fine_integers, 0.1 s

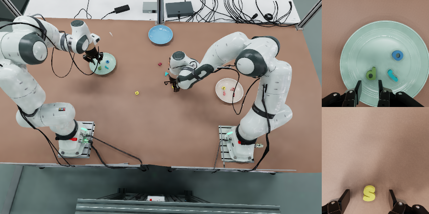R 357 -108 8, -1 1 -100, -93 -36 1, 70. L 503 449 77, -1 0 -100, 22 -98 0, 33. Camera -290 -19 1198, 38 0 -93, 2 -100 1
35664,-10751,787,-25892,17783,155,7038,50271,44859,7687,-31194,-3428,136,3274

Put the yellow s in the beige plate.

35667,-10929,1175,-25882,17779,117,6978,50260,44862,7684,-31202,-3411,136,3314
